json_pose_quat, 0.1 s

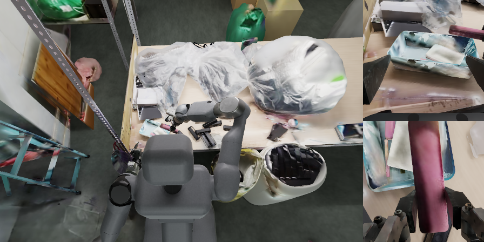R 493 45 87, 12 30 -95, 92 -39 0, 36. L 362 219 135, 95 -16 -27, -16 -99 1, 88. Camera -177 -49 1339, 51 2 -86, 0 -100 -2
{"right": {"position": [0.493, 0.045, 0.087], "rotation": [0.091, -0.823, -0.544, -0.134], "gripper": 0.036}, "left": {"position": [0.362, 0.219, 0.135], "rotation": [0.055, 0.794, -0.062, 0.602], "gripper": 0.088}}

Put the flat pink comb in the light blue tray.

{"right": {"position": [0.498, 0.080, 0.088], "rotation": [0.085, -0.819, -0.553, -0.128], "gripper": 0.000}}
